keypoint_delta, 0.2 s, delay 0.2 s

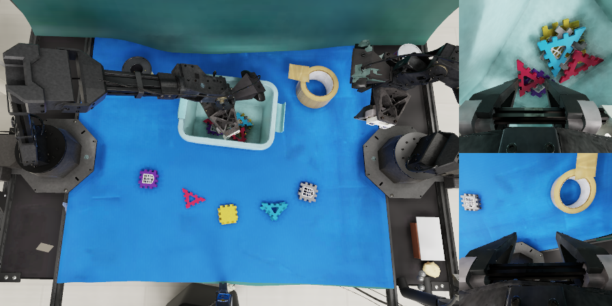R 317 629 257, -22 98 5, 19 0 98, 60. L -15 797 271, -2 100 0, 49 1 -87, 41. Camera 819, 2 98 21, 100 -2 0

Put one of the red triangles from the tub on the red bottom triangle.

R500500500499500495501500504 L500458498495499506504499496
